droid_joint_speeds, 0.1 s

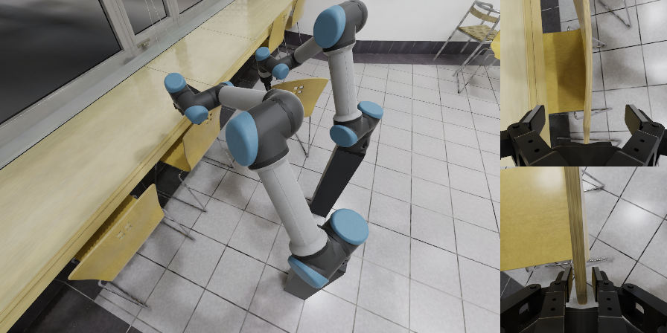R joints -206 -61 107 -141 -108 125, 558 -508 41, -7 -31 -95, -48 84 -23, 23. L joints -206 -47 70 -131 -103 69, 774 7 151, 19 -34 -92, -97 9 -23, 85. Camera 171 672 887, 24 -55 -80, -92 -40 0

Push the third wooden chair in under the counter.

[0.04, -0.08, 0.14, -0.06, -0.06, -0.07, 0.73, 0.00, 0.00, 0.00, 0.00, 0.00, 0.00, 0.00]
